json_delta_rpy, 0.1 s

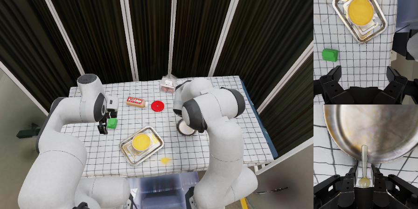R 529 -212 22, 40 5 -91, -14 99 -1, 26. L 319 260 297, -4 1 -100, -100 0 4, 85. Camera -130 19 1108, 57 -2 -82, -4 -100 0

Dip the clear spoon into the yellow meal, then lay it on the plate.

{}
